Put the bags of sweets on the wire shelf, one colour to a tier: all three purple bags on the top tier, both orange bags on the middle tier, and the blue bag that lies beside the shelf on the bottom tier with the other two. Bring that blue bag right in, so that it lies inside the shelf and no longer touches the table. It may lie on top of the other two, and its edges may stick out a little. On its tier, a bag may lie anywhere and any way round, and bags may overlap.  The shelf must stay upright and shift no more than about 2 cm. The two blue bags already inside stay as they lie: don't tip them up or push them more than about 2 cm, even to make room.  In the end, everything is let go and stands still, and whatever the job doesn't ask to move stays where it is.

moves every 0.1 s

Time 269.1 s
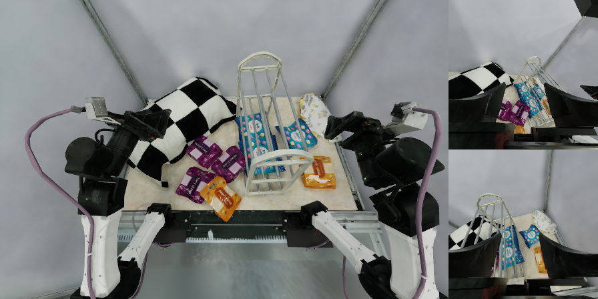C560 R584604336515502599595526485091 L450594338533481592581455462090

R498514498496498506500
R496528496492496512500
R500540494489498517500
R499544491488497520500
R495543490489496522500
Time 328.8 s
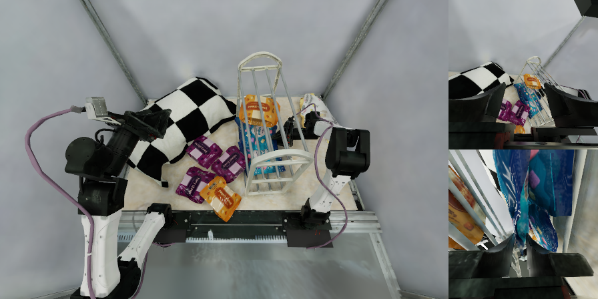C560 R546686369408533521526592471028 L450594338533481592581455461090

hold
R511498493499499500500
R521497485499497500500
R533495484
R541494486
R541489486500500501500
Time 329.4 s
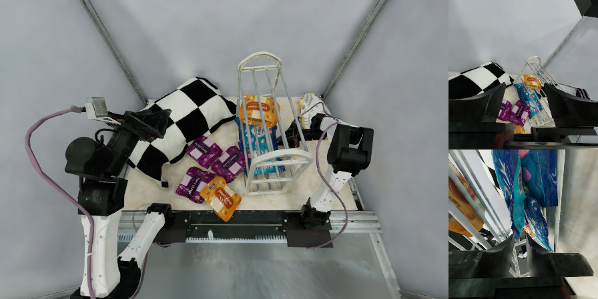C560 R555686367408534519528592472028 L450594338533481592581455461090

R538486484
R524486485
R521484485499499501500
R518484485498500500500
R520484487
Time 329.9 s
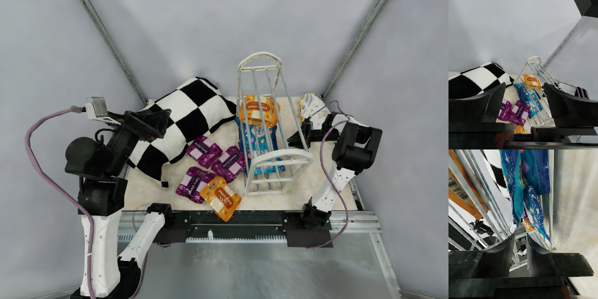C560 R565682363408533520528592473028 L450594338533481592581455461090

R517486490
R516488492499502500540
R513490493498502500540
R512490494499502500540
R512490496499502500525
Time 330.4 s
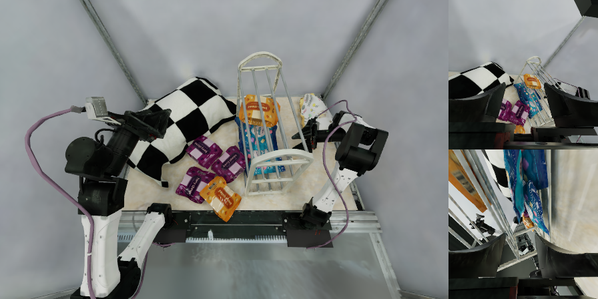C560 R570680362408534521528592472070 L450594338533481592581455461090

R512489497499502500520
R511490497499502500509
R511490496
R509492496
R507493497
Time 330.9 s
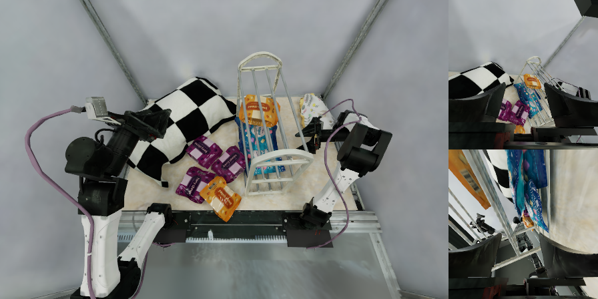C560 R573678361409535523528592473090 L450594338533481592581455461090

R505494498
R503495498
R504495498
R503495499
R503496499
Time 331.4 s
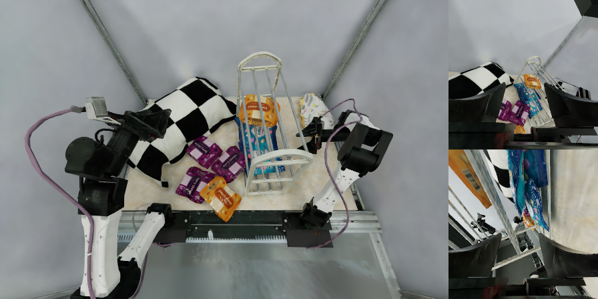C560 R574678361409534523528592472090 L450594338533481592581455461090

R502497499
hold
hold
hold
hold
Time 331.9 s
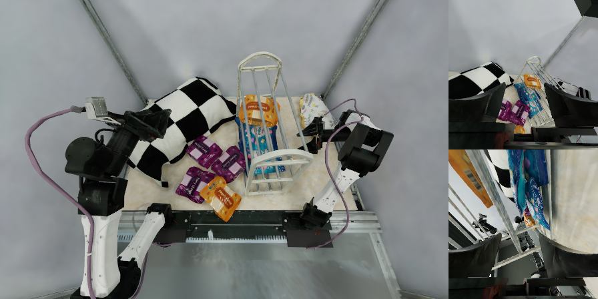C560 R574677360409534523527592471090 L450594338533481592581455461090

hold
L503513497497499507500
L505526495494497514500
L511536490492499519500
L511541487492499522500
L507542487492498524500
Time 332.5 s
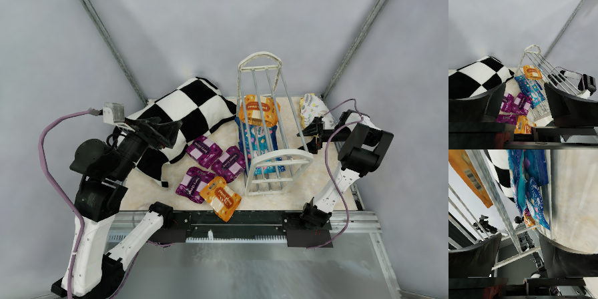C560 R574677360409534523527592471090 L458602334543491590583465457090

L506544488492498525500
L505546489492498526500
L504546489492498526500
L504546489493498526500
L505547489493498526500
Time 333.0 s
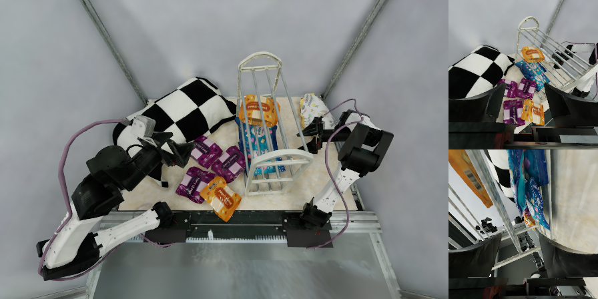C560 R574677360409534523527592471090 L466614325553509584584483449090

L506547489494498527500
L508548490495498528500
L508547489496498527500
L507546488497498526500
L507544486498498525500
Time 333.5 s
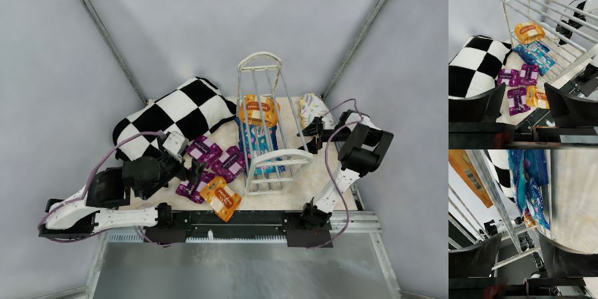C560 R574677360409534523527592471090 L474629318556529578581503441090

L507543484499498524500
L507542483501498523500
L506541483502498522500
L504539483503497521500
L504538483504497520500
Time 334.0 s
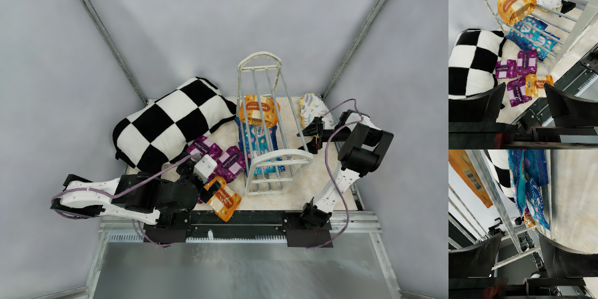C560 R574677360409534523527592471090 L483643308552545573572523435090

L504536482505497520500
L503534482505498519500
L502533482506498519500
L501530483507499518500
L501527482508499517500
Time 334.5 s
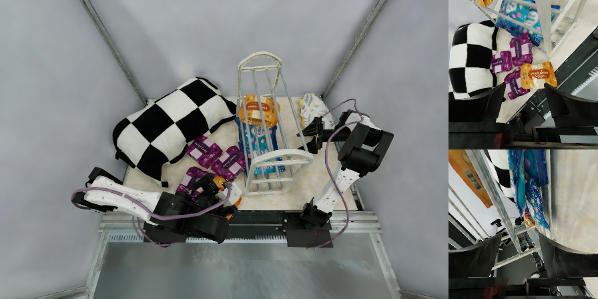C560 R574677361409534523527592471090 L489659296542556571560541432090

L502525482508499516500
L503523482509499516500
L504520481509500515500
L504518480508500514500
L504519479508500514500
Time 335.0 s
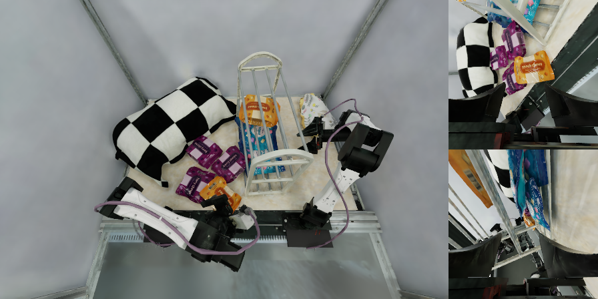C560 R574677361409534523527592471090 L493672286532560574547558433090

L503520479508500515500
L502521478508500516500
L500521478508500517500
L499521479509499517500
L499520483509498515500
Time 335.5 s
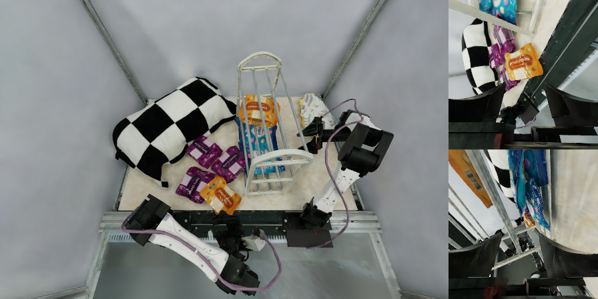C560 R574677361409534523527592471090 L498684275523560577533570436090

L498517488509497513500
L498512493509497511500
L496504498508498509500
L494501504508498507500
L492499509508497507500
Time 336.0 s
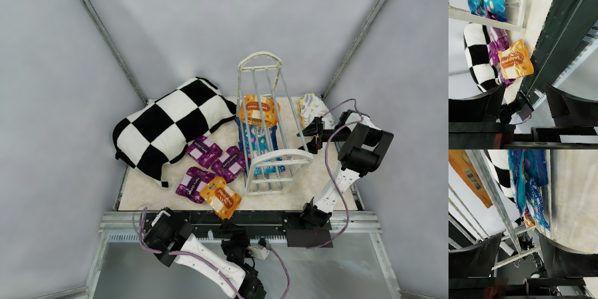C560 R574677361409534523527592471090 L500692270516558580528575440090

L492499511508497506500
L493499512508497506500
L493498511507498506500
L494498513507498506500
L494498514507497506500
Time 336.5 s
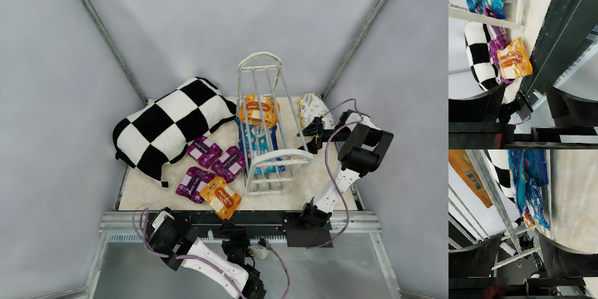C560 R574677361409534523527592471090 L499695271513556582527577443090

L494498513507498506500
L494496512507498505500
L494493510506499504500
L494492509506499503500
L494491509506499503500
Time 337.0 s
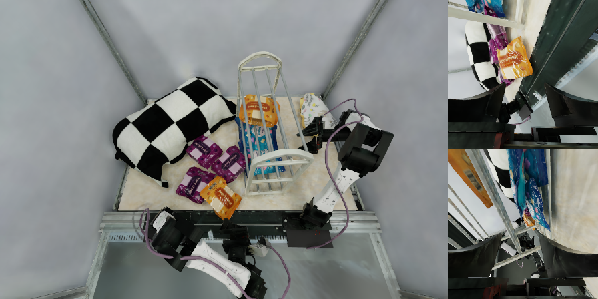C560 R574677361409534523527592471090 L499697272510555583527579444090

L494491509506499503500
L495491509505500504500
L496492508505500504500
L498493506504501503500
L499495504503501502500
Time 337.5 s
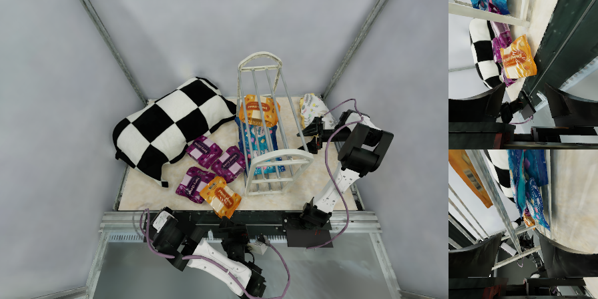C560 R574677361409534523527592471090 L497695274508552585525582448090

L500497501
hold
hold
hold
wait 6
L505511503499503498500
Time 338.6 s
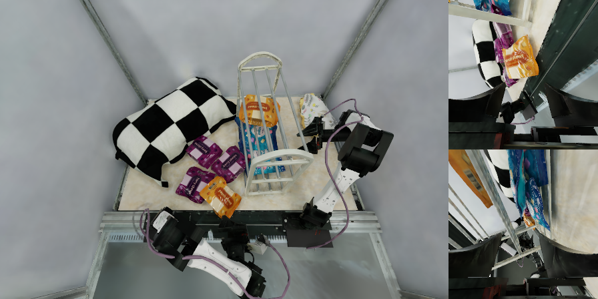C560 R574677361409534523527592471090 L497695274508551586524582449090

L508521508498505497500
L507525517499505498500
L504523526
L505516526500501499500
L505511523
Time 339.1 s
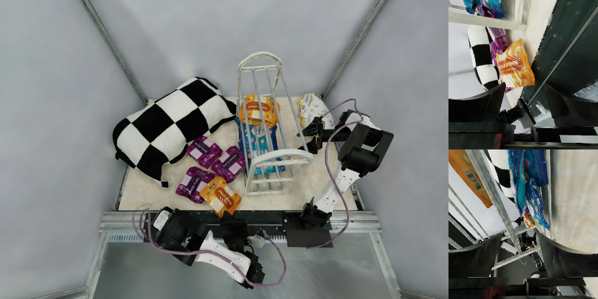C560 R574677361409534523527592471090 L498703281509551585523582448090

L500505521499502498500
L493503520499503498500
L492499516
L493498513499502498500
L495498511
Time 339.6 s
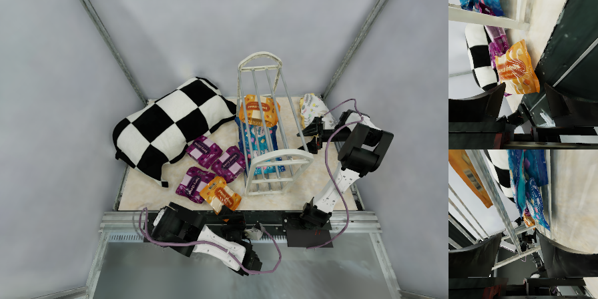C560 R574677361409534523527592471090 L496705286510552585523582447090

L493499512500501499500
L492498511
L495497507500500499479
L497497503500500499479
L499497500500500499463
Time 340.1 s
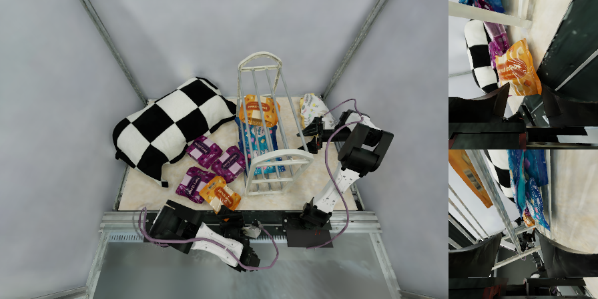C560 R574677361409534523527592471090 L495705288510552585523582447067

L499497499501500500477
L500497497501500500460
L501499495499500500460
L499501496499499500460
L496503498499499501474
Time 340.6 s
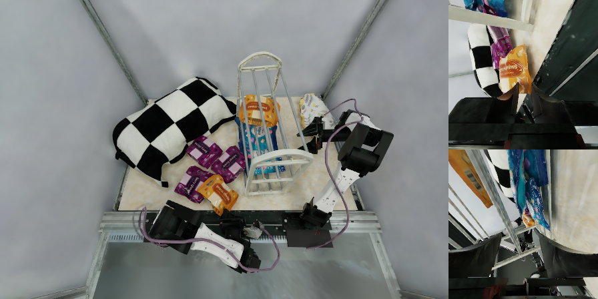C560 R574677361409534523527592471090 L496703288511550586523582448026

L497503498499499501475
L497503498499499501475
L497503498
L497504498
L495505499498498501494
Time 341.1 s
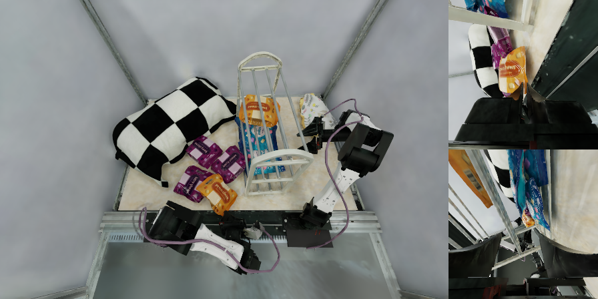C560 R574677361409534523527592471090 L496703287512550586524582449006

L496504499498499502494
L496504499498499502494
L496504499
L496504499
L496504499
L496504499
L497503499
L497503499
L497503499
L497503499
L497503499
L497503499
L497503499
L498503499
L498502499
L499502499
L499502499
L499502499
L499502499
L500502499
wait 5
